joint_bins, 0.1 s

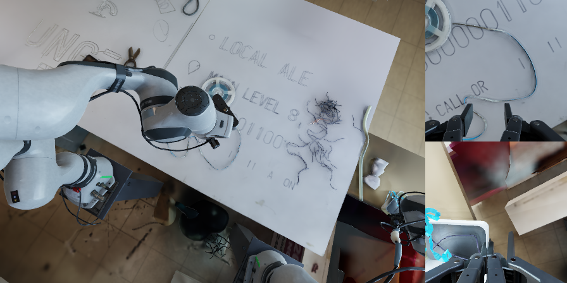R joints -38 30 -4 -127 15 163 54, 426 -809 21, 12 -6 -99, -93 33 -13, 4. L joints -49 -1 0 -137 3 141 -22, 339 33 204, 9 -5 -100, -51 -86 0, 46. Camera 169 -73 943, 21 11 -97, 46 -89 0

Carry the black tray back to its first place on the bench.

128 129 128 128 128 129 128 0 128 128 128 128 128 128 128 128
